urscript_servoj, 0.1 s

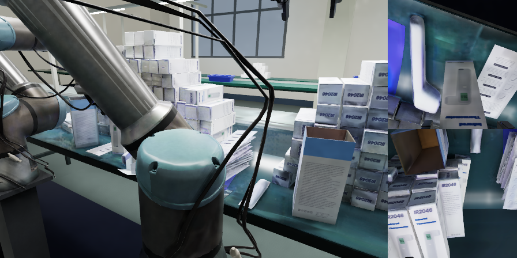R joints 44 -126 110 -95 -70 -41, 378 -372 424, 48 0 -88, 1 100 1, 88. L joints 17 -134 146 -101 -62 -92, 301 204 158, 45 15 -88, -33 95 0, 62. Camera -245 -486 347, 80 53 -29, 55 -84 0
servoj([0.7715, -2.1961, 1.9169, -1.6554, -1.2155, -0.7188]) # right
rq_move(0) # right
servoj([0.2991, -2.3437, 2.5464, -1.7628, -1.0830, -1.6046]) # left
rq_move(74) # left

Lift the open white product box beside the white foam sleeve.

servoj([0.3198, -2.3234, 2.5616, -1.8074, -1.0830, -1.5814]) # left
rq_move(73) # left
